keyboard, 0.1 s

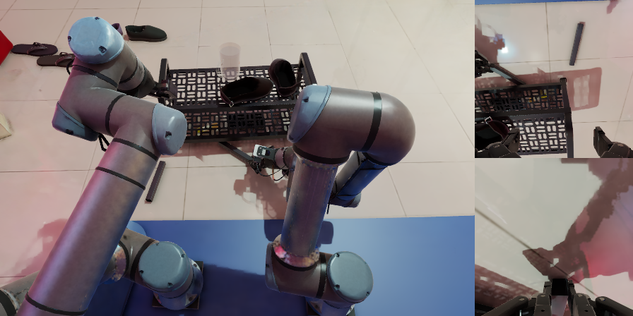R 60 963 643, -57 71 42, -60 0 -80, 22. L -224 550 566, 3 88 48, -100 1 4, 88. Camera 985, 0 83 56, 100 0 0

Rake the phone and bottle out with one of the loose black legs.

R> a2 w3 e2 x22
